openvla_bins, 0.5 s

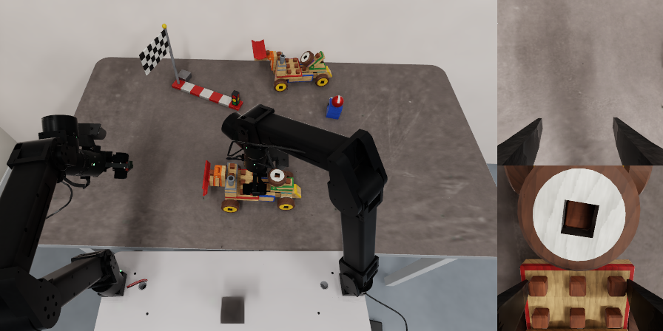R 16 42 854, 1 55 84, -3 84 -55, 77. L -333 2 774, 20 5 98, 98 5 -20, 56. Camera 836, 1 -52 -86

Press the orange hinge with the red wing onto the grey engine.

128 130 132 127 128 128 105 115 137 120 123 115 143 163
